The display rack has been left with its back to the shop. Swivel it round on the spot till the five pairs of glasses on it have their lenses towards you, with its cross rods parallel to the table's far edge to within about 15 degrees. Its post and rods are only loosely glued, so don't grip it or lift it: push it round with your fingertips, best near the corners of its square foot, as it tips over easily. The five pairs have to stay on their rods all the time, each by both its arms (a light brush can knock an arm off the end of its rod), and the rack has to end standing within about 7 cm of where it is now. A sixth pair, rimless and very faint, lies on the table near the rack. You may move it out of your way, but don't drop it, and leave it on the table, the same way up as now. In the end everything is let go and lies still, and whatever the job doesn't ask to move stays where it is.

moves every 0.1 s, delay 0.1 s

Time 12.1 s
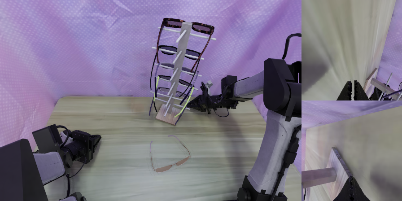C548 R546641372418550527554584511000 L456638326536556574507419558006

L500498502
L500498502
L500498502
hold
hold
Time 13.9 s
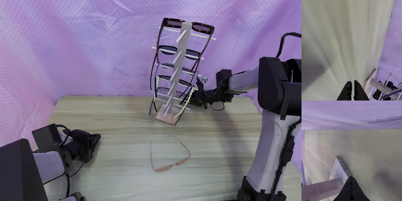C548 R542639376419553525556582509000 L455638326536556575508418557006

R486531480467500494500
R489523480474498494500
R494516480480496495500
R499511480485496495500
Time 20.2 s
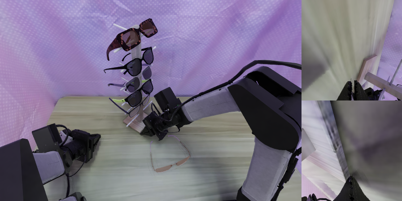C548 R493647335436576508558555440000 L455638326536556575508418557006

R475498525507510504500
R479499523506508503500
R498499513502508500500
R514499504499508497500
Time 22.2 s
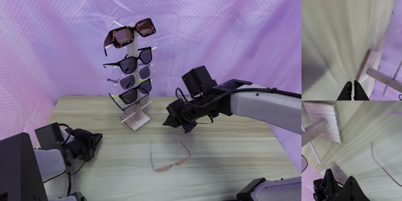C548 R515618328444581518552551431000 L457638328539555574509418557006

R506464509508501506540 L502497520505501504500
R506471508506501505540 L505502515504501503500
R506472509506502505540 L509506512502501502500
R505471510507502505540 L508505511502500502500
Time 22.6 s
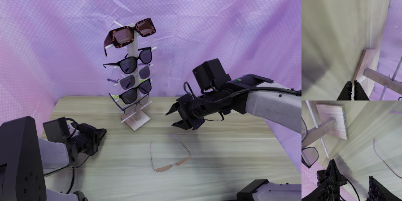C548 R519611328443579521550554432043 L460639333542554573512417554006

R503472510508501505540 L505503510502500502500
R501475511507501505528 L502502509502499503500
R501480511507501504512 L499501509503498503500
R502483511507502502500 L497498510504498503500
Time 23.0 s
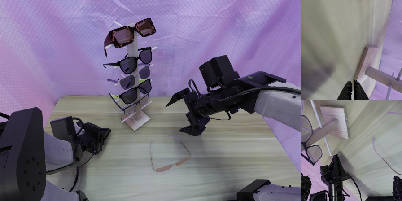C548 R522607327443579523548555432092 L464640334544554572514417554006

R504484511507502501500 L496496511505497503500
R506485512507503500500 L497495511505497503500
R505486514507503500500 L497496510504497503500
R503485515508503501500 L497498507503498503500
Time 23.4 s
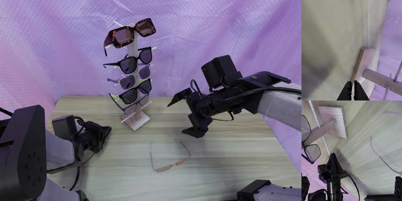C548 R523607326444580522549554431093 L464639336543552574514415551006

R501485516508503501500 L496500505502497503500
R500484517508502502500 L496500504501498502500
R500485517508502502500 L496501504501498502500
R499485517508502502500 L497501503
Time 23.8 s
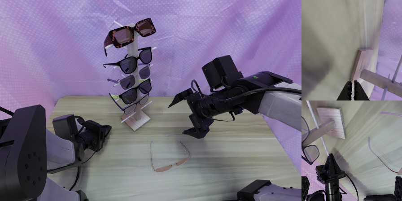C548 R524607326444580523549553431093 L464639337543551575515415550006

R498487515507502502500 L497500503
R498490512506501501500 L498499503
R498493510505501501500 L499499502
R498496507504501501500
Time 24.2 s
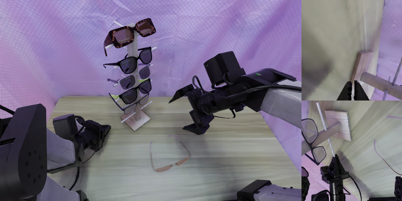C548 R524604328444579527547556432093 L463639337541551576515415550006

R499498504
hold
hold
hold
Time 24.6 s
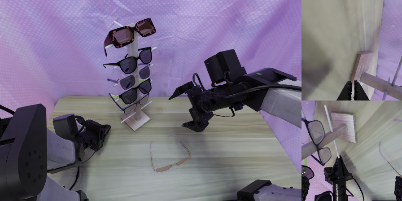C548 R523603330444577530547559434093 L463639338540551576515415550006

R500502498
R500502498
R500502498
R500502498
R500502498
R500502498
R501503499
R501503499
R501503499
R500503498
R500502499
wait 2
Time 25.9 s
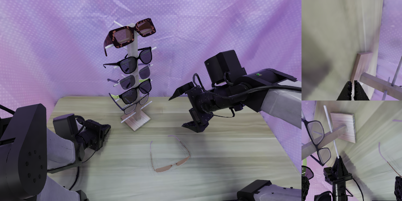C548 R523603330444577530546559434093 L463639338540551576515414550006

hold
L503502503500502501500
L505503507501504502500
L512504511501508502500
L516504514502511501500
L519508511500513500500
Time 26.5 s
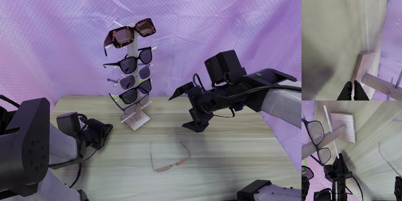C548 R523603330444577530546559434093 L464640339543552574516415551006

L521512507497515499500
L522515504496516499500
L522518501494517499500
L521518498493517499500
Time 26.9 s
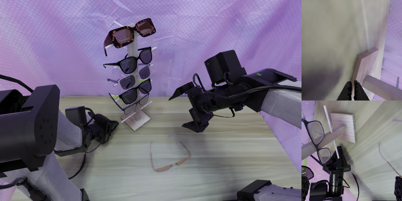C548 R523603330444577530546559434093 L470644345552553567523416549006

L520516495493517498500
L517511495495515498500
L515509493495514498500
L513508493495512498500
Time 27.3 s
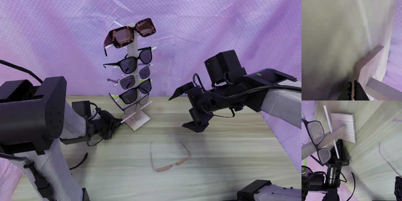C548 R523603330444577530546559434093 L474646349561554558529417547006

L512508494495512499500
L516508496495514498500
L519508497494516498500
L521508498494518497500
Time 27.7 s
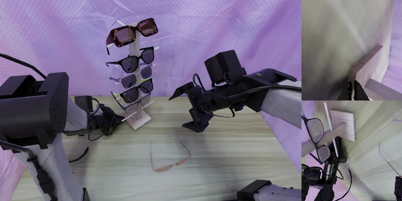C548 R523603330444577530546559434093 L476646353566554553533417544006

L523508496493519497500
L524507495493519496500
L524507494493519496500
L525506493493519496500
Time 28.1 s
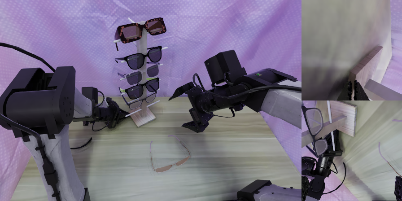C548 R523603330444577530546559434093 L481646359573554542539417539006

L524506493493519496500
L525505492492518496500
L525505491492518496500
L526505491492517496500
